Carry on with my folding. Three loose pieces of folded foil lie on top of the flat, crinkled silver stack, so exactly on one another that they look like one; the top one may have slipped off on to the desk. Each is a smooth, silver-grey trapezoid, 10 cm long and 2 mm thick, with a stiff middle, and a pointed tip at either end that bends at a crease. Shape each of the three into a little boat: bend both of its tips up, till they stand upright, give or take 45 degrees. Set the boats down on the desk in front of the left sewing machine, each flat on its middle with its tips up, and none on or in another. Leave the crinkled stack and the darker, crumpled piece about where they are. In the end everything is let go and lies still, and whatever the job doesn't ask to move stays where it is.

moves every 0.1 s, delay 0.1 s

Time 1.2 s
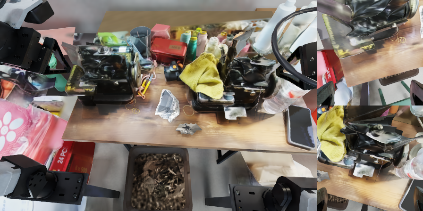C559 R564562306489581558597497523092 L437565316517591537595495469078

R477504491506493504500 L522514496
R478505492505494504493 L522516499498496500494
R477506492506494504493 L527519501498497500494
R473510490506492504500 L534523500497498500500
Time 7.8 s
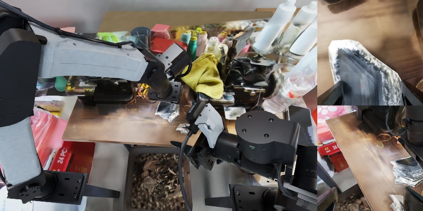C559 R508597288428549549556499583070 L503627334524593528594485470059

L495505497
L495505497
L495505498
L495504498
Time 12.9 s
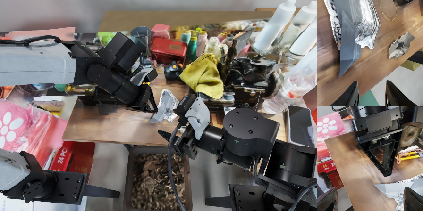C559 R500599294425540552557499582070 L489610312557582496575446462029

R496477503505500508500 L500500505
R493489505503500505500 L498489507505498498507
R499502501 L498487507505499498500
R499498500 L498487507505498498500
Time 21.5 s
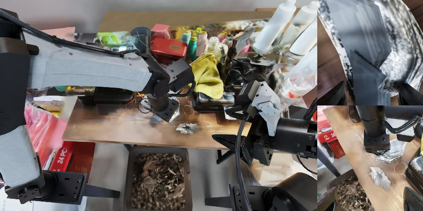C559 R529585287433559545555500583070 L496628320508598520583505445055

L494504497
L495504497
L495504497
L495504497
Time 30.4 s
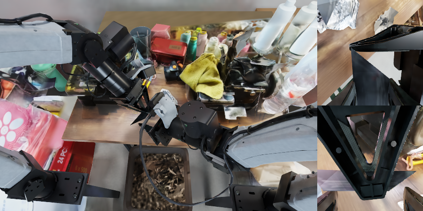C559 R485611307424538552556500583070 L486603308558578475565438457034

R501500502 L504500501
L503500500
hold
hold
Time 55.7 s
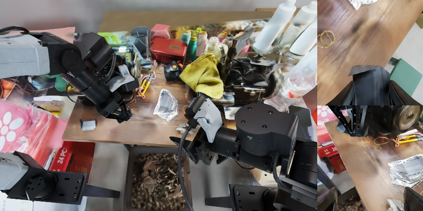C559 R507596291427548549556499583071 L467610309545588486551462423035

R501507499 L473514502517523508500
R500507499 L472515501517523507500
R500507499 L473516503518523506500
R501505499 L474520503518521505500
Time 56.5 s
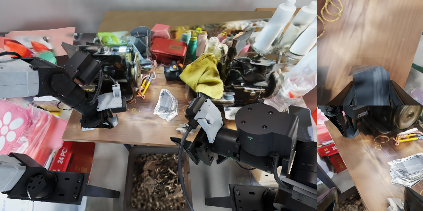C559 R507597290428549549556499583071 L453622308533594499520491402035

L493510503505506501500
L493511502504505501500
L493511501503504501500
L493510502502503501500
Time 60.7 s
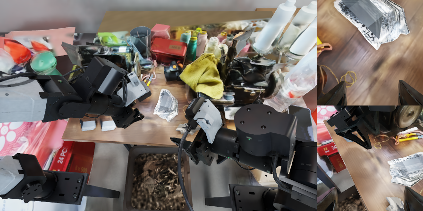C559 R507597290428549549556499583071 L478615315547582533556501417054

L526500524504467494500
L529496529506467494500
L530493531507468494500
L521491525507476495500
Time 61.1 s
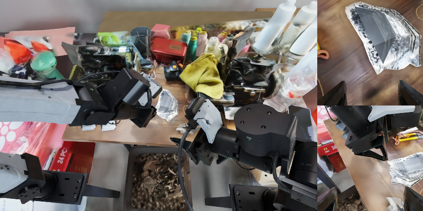C559 R507597290428549549556499583071 L486619320537580547578501437054

L517492523507479495500
L517492522506481496500
L519494520506483496500
L517494517505485496500
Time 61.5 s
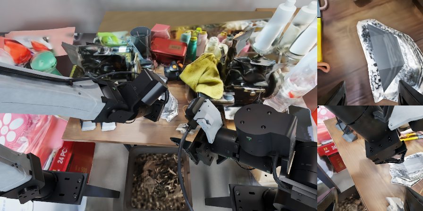C559 R507597290428549549556499583071 L491620326528578557589501454054

L511494512504489497500
L510495510504492498500
L509496508503493499500
L510498508503494499500
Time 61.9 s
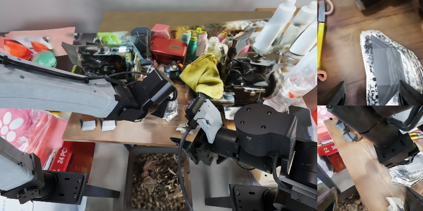C559 R507597290428549549556499583071 L493621329523576561593500464054

L511499508503495499500
L510499507503495499500
L511498507503495499500
L511495506503496499500
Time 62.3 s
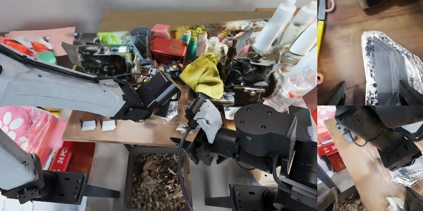C559 R507597290428549549556499583071 L494624330520576562595501468054

L510493505503498498500
L508492503503499499500
L507493502
L507493502
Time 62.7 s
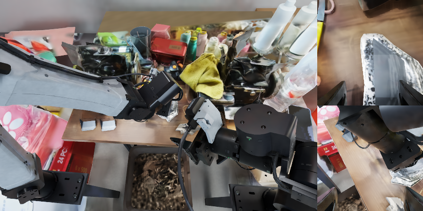C559 R507597290428549549556499583071 L494624331519576563595501470054

L507493502
L506494502
L504496502
L501499501
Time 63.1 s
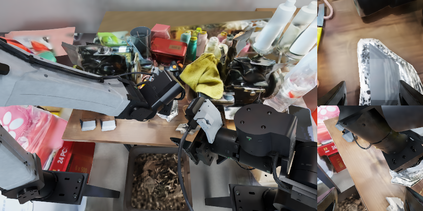C559 R507597290428549549556499583071 L496622332520574564595500470054

hold
hold
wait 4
L503501502494499501500
L505503503489498502500
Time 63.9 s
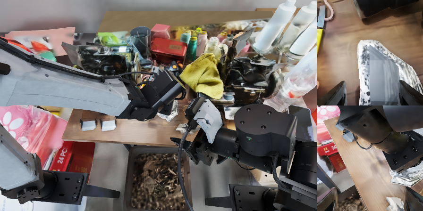C559 R507597290428549549556499583071 L496622332518575564596502471054

L509503506486497500500
L510504507484496498500
L508507508483495498500
L508509507483495497500
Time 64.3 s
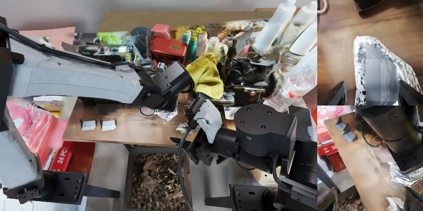C559 R507597290428549549556499583071 L498623333512584553596504473054

L507508504488497496500
L505505502492498496500
L502503500495499497500
L501505501497499497500
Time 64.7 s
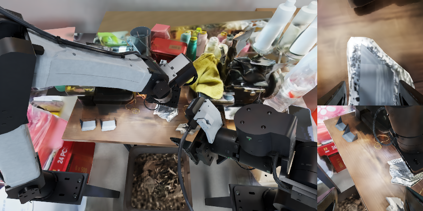C559 R507597290428549549556499583071 L500625334511589545597501475054

L500508502497499498500
L499509502498499498500
L499510502
L499510502
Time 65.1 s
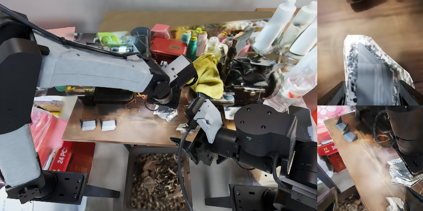C559 R507597290428549549556499583071 L500626334511589544597500476054

L497511501
L494512500497499500500
L494510499497499500500
L494508500
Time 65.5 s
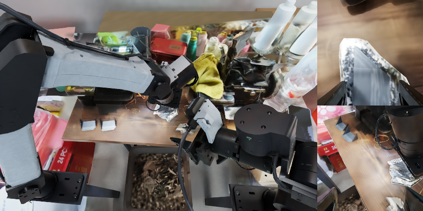C559 R507597290428549549556499583071 L501627334512589544597499476054

L495507500
L495507500
L495507499
L495506498
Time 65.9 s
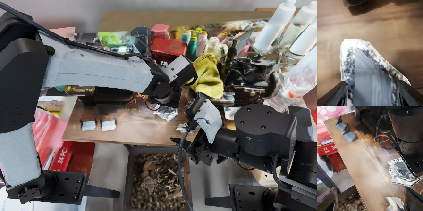C559 R507597290428549549556499583071 L501628335512589544597499476054

L497504498
L497504498
L497504498
L497504498
L497503498
L497503498
L497503498
L497503498
L497504498
L497504498
L498502499
L499501500
L499501500499500501495
L499501500499500500495
L500501500499500500494
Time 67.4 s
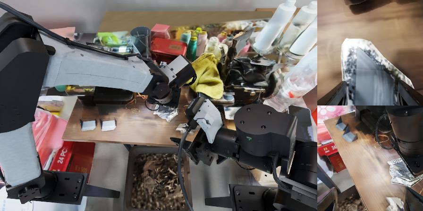C559 R507597290428549549556499583071 L500628335512589544597498477052

L500501499499500501494
L500501499499500501494
L501501499499501500494
L502500499499501500494
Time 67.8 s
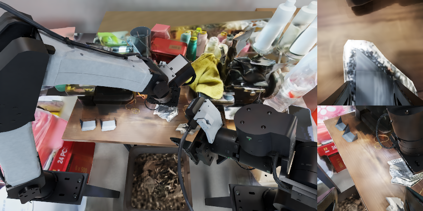C559 R507597290428549549556499583071 L500628335512589544597498477044

L501501499499501501494
L502501499499501500494
L503500499500501500494
L502500499500501500494
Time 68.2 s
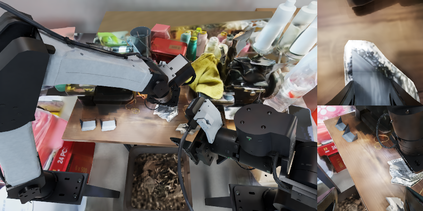C559 R507597290428549549556499583071 L500628335512589543597498477037

L502500499500501500495
L502500499500500500495
L502500500500500500507
hold
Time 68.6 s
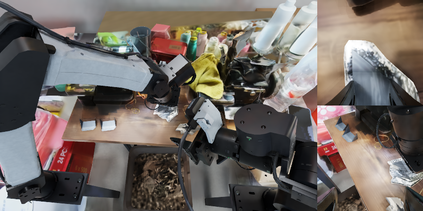C559 R507597290428549549556499583071 L500628335511589543597499477036

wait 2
L500499500
L501497500500500499500
L502490501501500497500
L503484502502500496500
L505474503503500494500
L507465503504501492500
L503454495502504487500
L497443487500507484500
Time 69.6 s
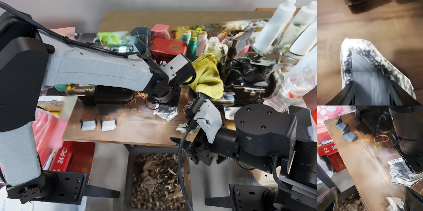C559 R507597290428549549556499583071 L501627334514590541597496476036

L494449489501506486500
L490457487499508484500
L485467480497511484500
L481468474495513482500
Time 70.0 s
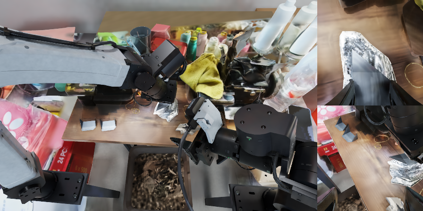C559 R507597290428549549556499583071 L499616329529589536594481471036

L485464474495514479500
R494503503502500503500 L487465472495514478500
R488505507503500506500 L487469470494515478500
R482520512503500505500 L487472468493515478500
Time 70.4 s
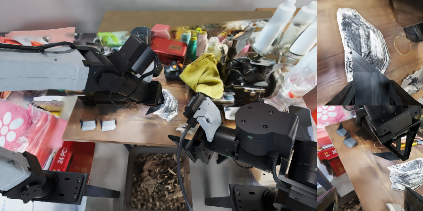C559 R505594292426543551556498583071 L492610321548584523585461464036

R480535514501501503500 L487472468493515477500
R488535508 L493476477497511482500
R489537508496501496500 L495479482499509485500
R485527511499501499500 L496483485500508487500
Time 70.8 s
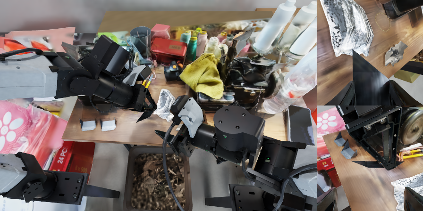C559 R497600297423537552555498583071 L488606312564576508572443461036

R487524510 L494485489501506490500
R488519510 L497486494503504492500
R485508512 L499486498505502494500
R484506513 L498488500505501496500
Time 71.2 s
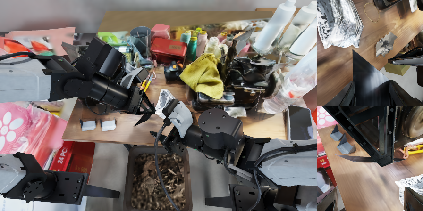C559 R493609300423539551555498583071 L487605309570572501566436460036

R486505512 L497488501506500497500
R489503510 L497488502506500497500
R490501509 L498491502505500497500
R491501508 L498496502503500499500
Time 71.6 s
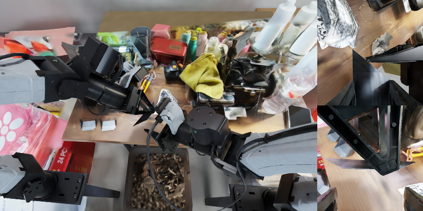C559 R489611302424539551555498583071 L487603309572569503564435458036

R491501508
R492501508
R492501507
R494499506
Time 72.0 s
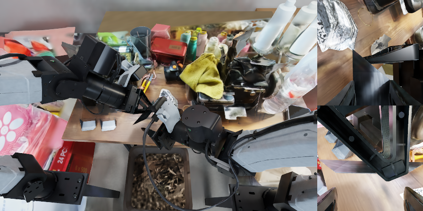C559 R486613304424539551555498583071 L487602309573569504563436456036

R496499505
R497497504
R498497504
R498497504
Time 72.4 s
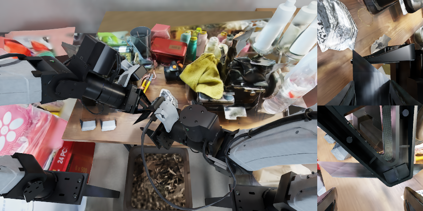C559 R486613304424539551555498583071 L487602309573569504563436456036

R498497504
R498498503
R499499502
hold
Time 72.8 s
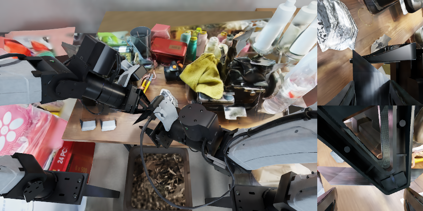C559 R485612305424538552556498583071 L487602309573569504563436456036

hold
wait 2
R498495504
R495489509
R493485510
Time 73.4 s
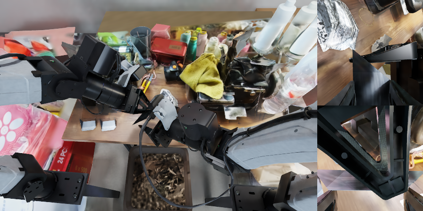C559 R484612306424539552556498583071 L487602309572569504563436457036

R491479508
R494478507502499503500
R495480506502499504500
R498485505501499503500
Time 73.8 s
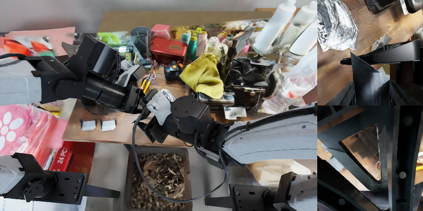C559 R482609308424540552556498583071 L487602309572569504563436457036

R499488504
R500489502501499502483
R501490501501499502484
R501490501501499502492
